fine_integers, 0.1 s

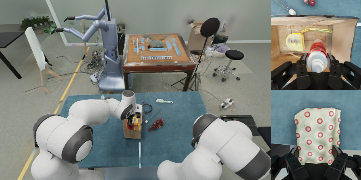R 186 -528 25, 0 0 -100, 14 -99 0, 73. L 434 20 155, 0 1 -100, -100 6 0, 41. Camera -117 -55 1086, 69 4 -72, 2 -100 -3
18646,-52764,2482,31336,2144,14,7275,43399,2050,15501,-21489,22876,90,4053

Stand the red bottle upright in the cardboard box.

18630,-52777,2484,31318,2166,32,7263,43440,1664,14535,-21522,22894,37,81
